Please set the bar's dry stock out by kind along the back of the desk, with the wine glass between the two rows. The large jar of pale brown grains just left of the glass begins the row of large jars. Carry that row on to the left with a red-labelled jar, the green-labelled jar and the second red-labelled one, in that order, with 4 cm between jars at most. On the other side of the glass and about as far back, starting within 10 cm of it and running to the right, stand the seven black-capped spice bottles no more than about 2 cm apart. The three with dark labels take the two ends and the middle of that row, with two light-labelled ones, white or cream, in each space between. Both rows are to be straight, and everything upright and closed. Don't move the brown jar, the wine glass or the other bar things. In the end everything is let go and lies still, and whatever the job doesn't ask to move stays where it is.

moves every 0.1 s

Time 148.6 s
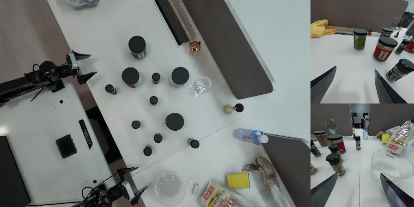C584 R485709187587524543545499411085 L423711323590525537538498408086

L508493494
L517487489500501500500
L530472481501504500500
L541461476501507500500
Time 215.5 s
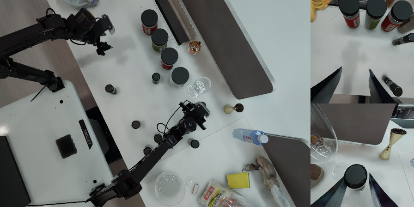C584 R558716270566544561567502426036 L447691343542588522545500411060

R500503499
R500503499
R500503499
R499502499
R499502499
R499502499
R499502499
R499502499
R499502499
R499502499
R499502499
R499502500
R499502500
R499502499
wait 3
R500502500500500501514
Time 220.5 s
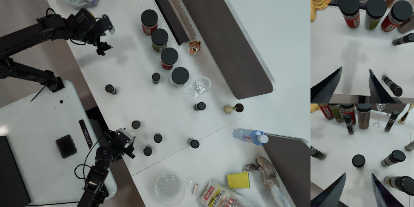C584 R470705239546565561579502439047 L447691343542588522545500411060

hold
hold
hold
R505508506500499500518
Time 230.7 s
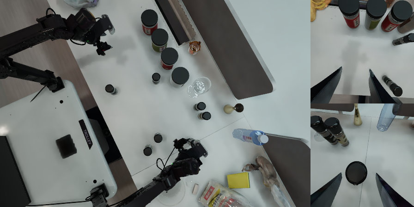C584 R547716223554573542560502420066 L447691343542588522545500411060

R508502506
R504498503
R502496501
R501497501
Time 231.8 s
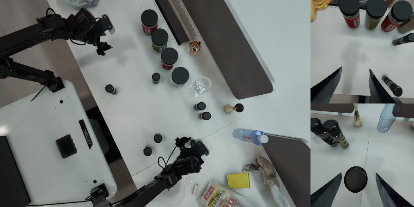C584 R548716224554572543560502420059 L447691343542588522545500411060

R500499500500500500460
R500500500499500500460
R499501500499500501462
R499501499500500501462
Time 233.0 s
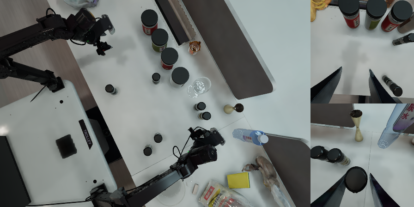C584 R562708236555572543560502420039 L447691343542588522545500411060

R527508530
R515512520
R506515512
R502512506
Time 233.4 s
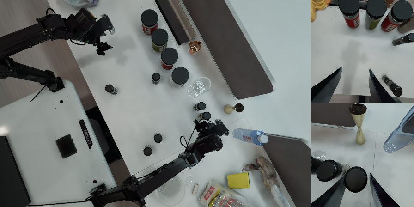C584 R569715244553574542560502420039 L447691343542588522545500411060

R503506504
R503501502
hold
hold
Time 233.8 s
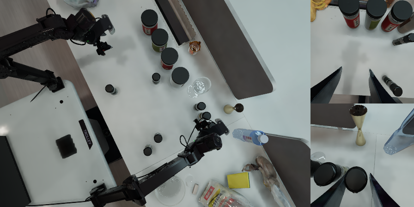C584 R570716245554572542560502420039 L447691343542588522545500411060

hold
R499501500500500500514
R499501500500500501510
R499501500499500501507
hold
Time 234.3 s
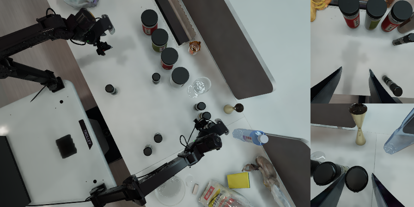C584 R570716245554573542560502420048 L447691343542588522545500411060

hold
hold
R495491496
R491480492
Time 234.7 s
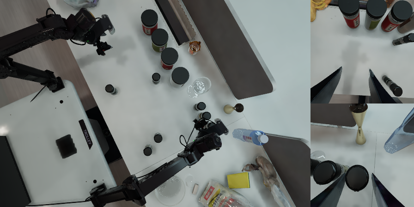C584 R569716245553573542560502420048 L447691343542588522545500411060

R485467492501499499500
R483458494501498498500
R472461509501495499500
R460467523500493500500
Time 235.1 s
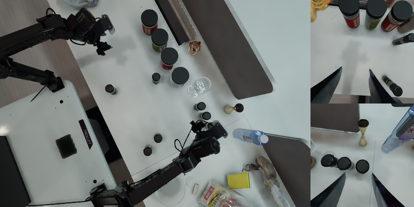C584 R563703243554572543561502421048 L447691343542588522545500411060

R449477537500491501500
R445483541500490501500
R445490540500490500500
R445493539500490500500
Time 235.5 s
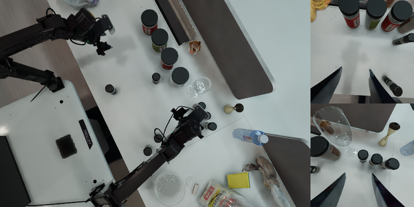C584 R540697262545574550573502432048 L447691343542588522545500411060

R446494540501490499500
R446495540502490499500
R447498539502490499500
R447499539501491499500
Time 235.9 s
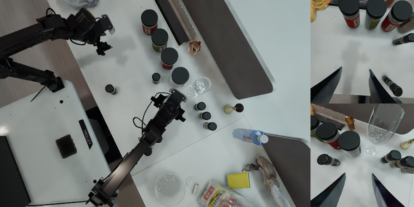C584 R518698278537574556582502443048 L447691343542588522545500411060

R447501538501492499500
R447504538502492499500
R457508533501494500500
R467511529500496500500
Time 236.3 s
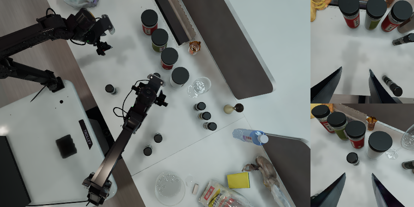C584 R499700293531573561588502453048 L447691343542588522545500411060

R485513520
R496514515
R503507508
R503501504
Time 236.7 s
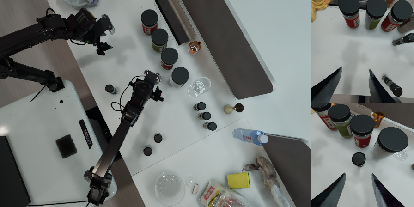C584 R496705297530574560588502453048 L447691343542588522545500411060

R502496503
R502496502
R502497502
R501498501
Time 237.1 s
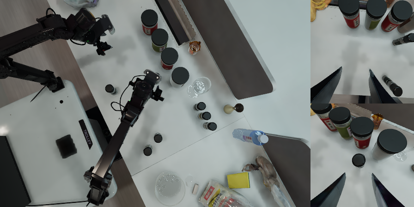C584 R497704298531573561588502453048 L447691343542588522545500411060

hold
hold
hold
R504509507501500500518
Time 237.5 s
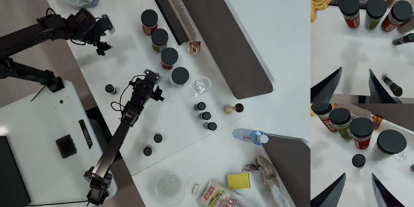C584 R497704298531573561588502453048 L447691343542588522545500411060

R507517513501500500518
R510524518500500500510
R511525519
R509518516
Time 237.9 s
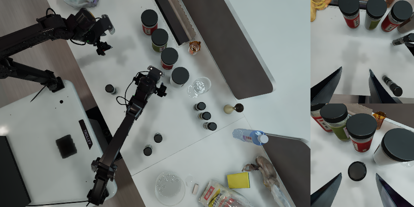C584 R500713305532572561588502452066 L447691343542588522545500411060

R506514512
R503507506
R501504500
R500502498
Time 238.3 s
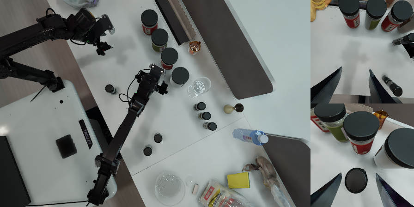C584 R502715307532572561588502452066 L447691343542588522545500411060

hold
R499501499
hold
hold
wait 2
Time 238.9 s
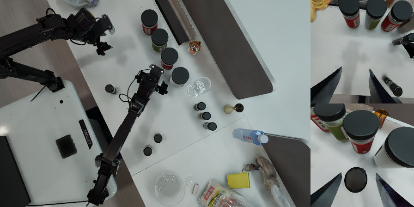C584 R502715307531573561588502452066 L447691343542588522545500411060

hold
R500500500500499500460
R500501500500499500460
R500501500500500500460
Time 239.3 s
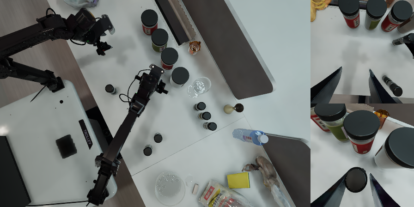C584 R502715307531573562588502453040 L447691343542588522545500411060

R500500500500500500461
R500500500500500500461
R500501500500500500461
R501491497
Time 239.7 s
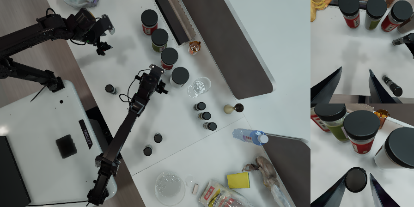C584 R502715307531573561588502453040 L447691343542588522545500411060

R502480495
R513478482500502500490
R524476473502504499490
R538479460503506498490
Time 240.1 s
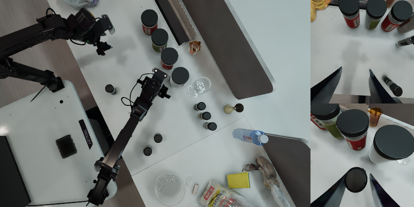C584 R506712299531575558587502450040 L447691343542588522545500411060

R548482453503508498490
R550485451503509498490
R549487450503510498490
R545487452504510498490
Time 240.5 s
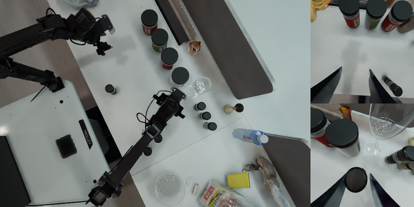C584 R525711277539575553579502439040 L447691343542588522545500411060

R545487451504510497490
R545486449503510497490
R544486448503511497490
R543486447503511498490
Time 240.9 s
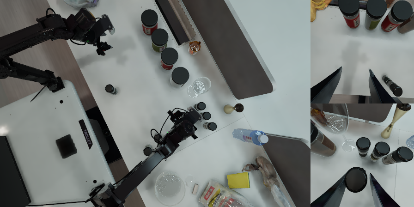C584 R541709255548575547568502427040 L447691343542588522545500411060

R542486447503510498490
R546488450502509498490
R549490454502509498490
R553494468502507498490
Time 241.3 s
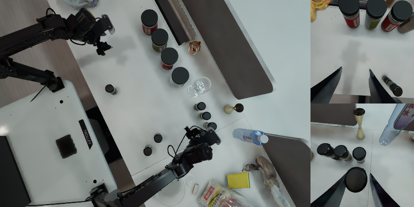C584 R557706236554573541559502419040 L447691343542588522545500411060

R554500480501506499490
R542507494501503500490
R531510501501502500490
R516512507
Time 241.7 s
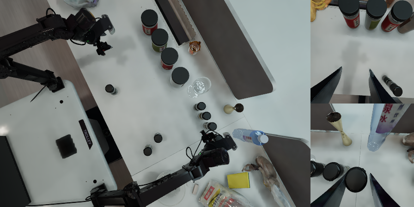C584 R576711231557573537552502415040 L447691343542588522545500411060

R506513509
R503509508
R503505507
R502501504
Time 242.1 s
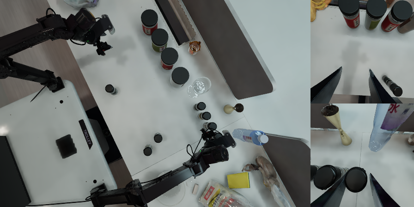C584 R577715233558572538553502415040 L447691343542588522545500411060

R501501502
hold
R498501501
hold
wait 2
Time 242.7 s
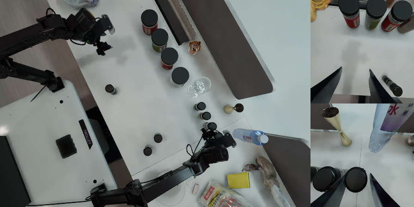C584 R577715233558572538553502415040 L447691343542588522545500411060

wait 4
R499500500500499501514
R499500500500499501509
R499500500500499501506
R503497501
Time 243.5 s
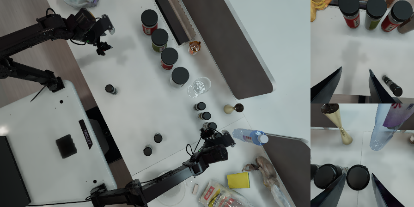C584 R576716233556573538553503415048 L447691343542588522545500411060

R503497500
R503499500
R497489496
R491478492
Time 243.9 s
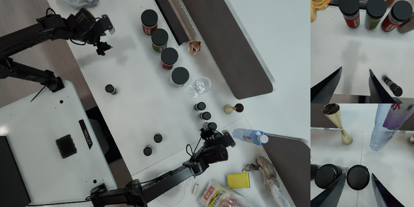C584 R575715233556573538553503415048 L447691343542588522545500411060

R481465488
R475455486
R458462484501498498500
R443472482501497498500
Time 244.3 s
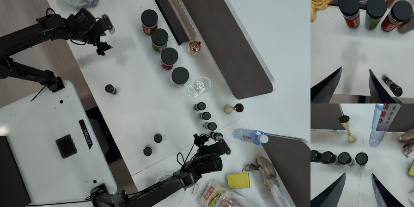C584 R562702227556573539554503416048 L447691343542588522545500411060

R436481483501496497500
R436485485502495496500
R435491484502495496500
R435495483502495496500
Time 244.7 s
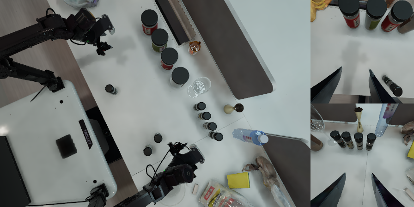C584 R535698220556571543559503419048 L447691343542588522545500411060

R435498483502495497500
R435500482503496497500
R434503482502496497500
R434504481502496497500
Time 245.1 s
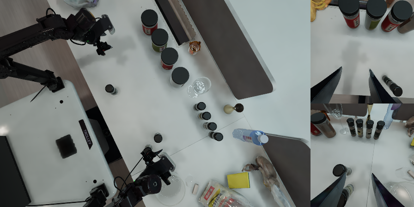C584 R508698214555568549565503424048 L447691343542588522545500411060

R438505481501497498500
R441508480500498499500
R451512483
R461514486499501501500
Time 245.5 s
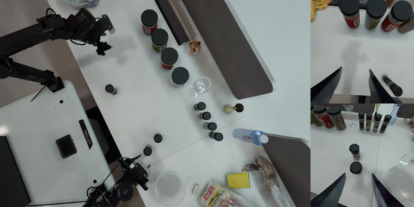C584 R488699209555565553568502427048 L447691343542588522545500411060

R481516494
R495519499
R502512501
R503503500
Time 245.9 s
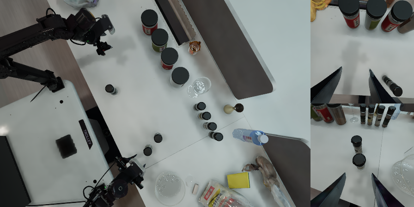C584 R483705208554567552568503427048 L447691343542588522545500411060

R503500500
R502501499
R502501499
R501501499
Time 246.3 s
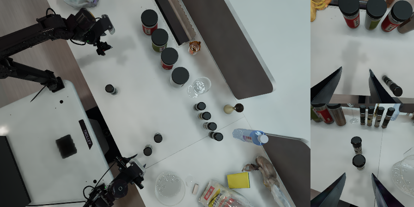C584 R483704208555566552567502426048 L447691343542588522545500411060

hold
hold
hold
hold
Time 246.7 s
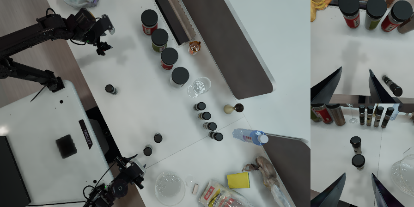C584 R483705208555566551567502426048 L447691343542588522545500411060

R506509505500499499518
R512517511501499499518
R517520516501499499510
R519517519
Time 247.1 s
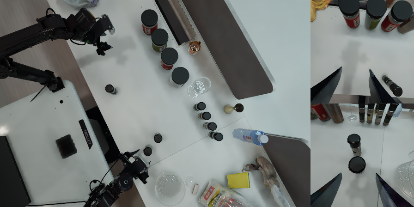C584 R488712212555567551567502426065 L447691343542588522545500411060

R516513517
R513509513
R507503507
R502500504
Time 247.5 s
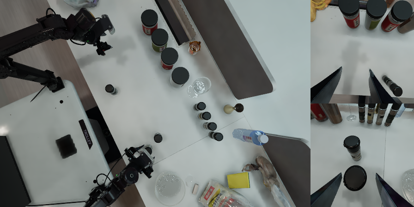C584 R492716215555566551567502426065 L447691343542588522545500411060

R500499502
hold
hold
hold
R499500500500499500460
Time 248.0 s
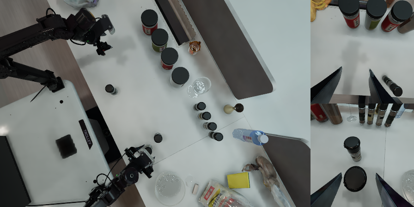C584 R492715215555565552567502426058 L447691343542588522545500411060

R500500500500500500460
R500500500500500500460
R500500500500500500462
R500500500500500500462
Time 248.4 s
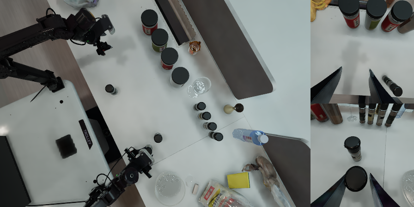C584 R492716215555565552567502426039 L447691343542588522545500411060

R500500500500500500462
R501489499
R501479498
R516473496
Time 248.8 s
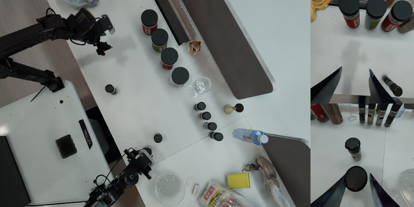C584 R492712215554566551567502426039 L447691343542588522545500411060

R531472494
R549477491
R559481491
R566485497
